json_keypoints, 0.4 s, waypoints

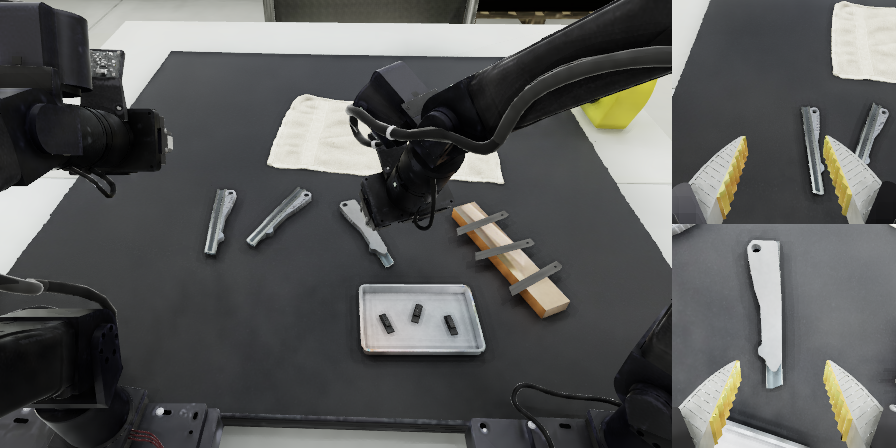R 287 -37 81, 44 15 -89, 38 -92 4, 52. L 283 279 195, 81 3 -59, 4 -100 0, 49. Camera -185 19 509, 73 3 -69, 4 -100 0
{"right": {"points": [234.8, -54.2, 187.8, 273.4, -3.4, 80.0, 301.0, -69.8, 82.6]}, "left": {"points": [185.8, 274.8, 265.1, 284.3, 244.2, 194.7, 281.6, 313.1, 194.7]}}

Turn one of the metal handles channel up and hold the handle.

{"right": {"points": [238.8, -44.7, 172.7, 275.1, 9.7, 65.8, 303.0, -57.1, 65.8]}, "left": {"points": [189.0, 273.6, 273.1, 288.5, 243.8, 204.1, 285.6, 311.5, 203.9]}}
